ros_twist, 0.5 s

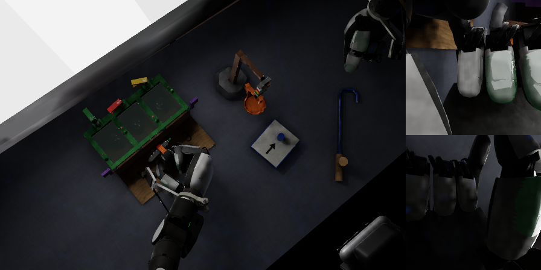R 382 -367 89, -15 94 -30, -12 28 95, 11, tips 30 92 68, 32 55 71, 19 75 5, 35 73 -7, 50 72 -24. L 494 105 33, 52 6 -85, 14 -99 2, 30, tips 38 -106 66, 38 -50 69, 19 -76 8, 34 -74 -5, 46 -74 -24. Camera 274 178 1218, 17 -14 -97, -62 -78 0

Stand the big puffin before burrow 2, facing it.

right_twist: {linear: {x: 0.000, y: 0.000, z: 0.000}, angular: {x: 0.00, y: 0.00, z: 0.00}}
right_gripper: {position: 0.016}
right_thumb: {thumb_x: 0.000, thumb_y: 0.000, thumb_z: 0.000}
right_index: {index_x: 0.000, index_y: 0.000, index_z: 0.000}
right_middle: {middle_x: 0.000, middle_y: 0.000, middle_z: 0.000}
right_ring: {ring_x: 0.000, ring_y: 0.000, ring_z: 0.000}
right_little: {little_x: 0.000, little_y: 0.000, little_z: 0.000}
left_twist: {linear: {x: 0.000, y: 0.000, z: 0.000}, angular: {x: 0.00, y: 0.01, z: 0.00}}
left_gripper: {position: 0.052}
left_thumb: {thumb_x: -0.001, thumb_y: -0.014, thumb_z: 0.001}
left_index: {index_x: 0.001, index_y: 0.012, index_z: 0.002}
left_middle: {middle_x: 0.000, middle_y: 0.000, middle_z: 0.000}
left_ring: {ring_x: 0.000, ring_y: 0.000, ring_z: 0.000}
left_little: {little_x: 0.000, little_y: 0.000, little_z: 0.000}
